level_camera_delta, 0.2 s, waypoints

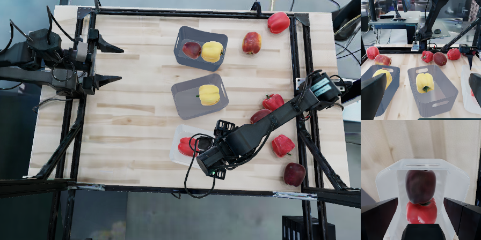R 115 858 80, -16 99 3, -24 -1 -97, 69. L -186 678 318, 99 17 -2, -3 0 -100, 80. Camera 959, 0 98 21, 100 0 0

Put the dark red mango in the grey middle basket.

R500487501500500500501 L500500500500500500501
